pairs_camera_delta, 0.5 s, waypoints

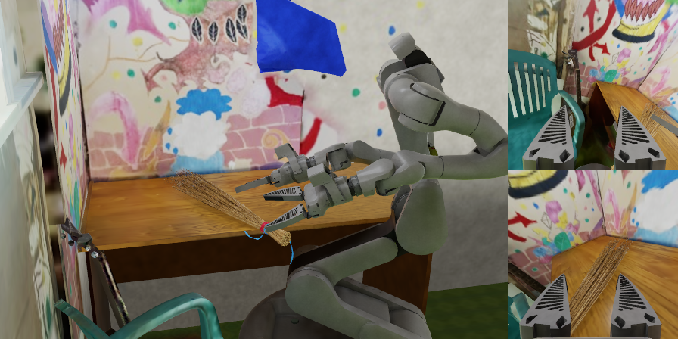R -36 61 1935, -91 31 28, 26 -9 96, 119. L 39 120 1596, -93 30 23, -1 -61 79, 118. Camera 815, 0 -94 -34

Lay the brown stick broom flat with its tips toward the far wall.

R: position x=-21 y=+19 z=-48 rotation rx=+6.6 ry=-1.4 rz=-1.8
